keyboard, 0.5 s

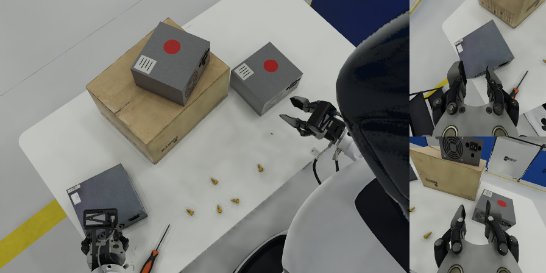R 216 927 432, -82 8 57, 54 -22 81, 41. L -235 932 134, -26 61 75, 96 28 10, 43. Camera 1082, 0 93 36, 100 0 0

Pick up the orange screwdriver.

R> d20 f17 s52 i1 q3 x1 L> d42 f40 s25 k18 e11 l4 x1
